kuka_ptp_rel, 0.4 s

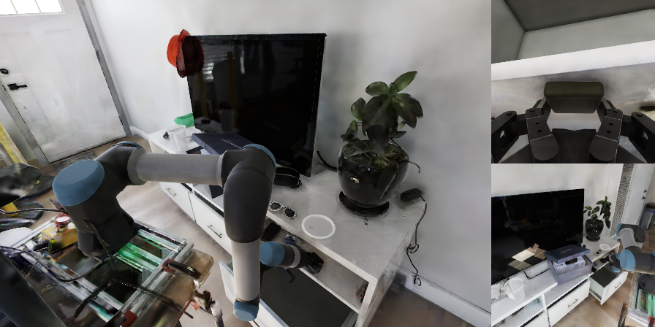R joints -253 0 93 -221 -60 148, 421 -518 -180, 63 -38 -68, 51 86 0, 56. Camera -222 -631 678, 73 44 -52, 47 -88 -8

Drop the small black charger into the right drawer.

PTP_REL {A1 -0.65, A2 -3.10, A3 4.11, A4 1.38, A5 -0.50, A6 -1.77}
GRIP(16.2)
